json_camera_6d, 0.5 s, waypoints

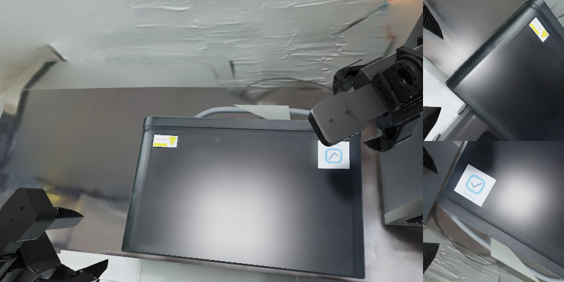R 232 -40 559, 3 19 98, -46 -87 19, 83. L -195 167 572, 48 8 88, 59 71 -38, 83. Camera 883, -18 -34 -92
{"right": {"position": [0.232, -0.040, 0.559], "rotation": [-0.888, 0.455, -0.058, -0.458, -0.870, 0.186], "gripper": 0.083}, "left": {"position": [-0.195, 0.167, 0.572], "rotation": [0.652, -0.700, -0.292, 0.590, 0.710, -0.384], "gripper": 0.083}}

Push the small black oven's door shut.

{"right": {"position": [0.227, -0.040, 0.554], "rotation": [-0.890, 0.452, -0.053, -0.454, -0.873, 0.179], "gripper": 0.082}, "left": {"position": [-0.199, 0.164, 0.569], "rotation": [0.653, -0.701, -0.285, 0.597, 0.709, -0.375], "gripper": 0.082}}
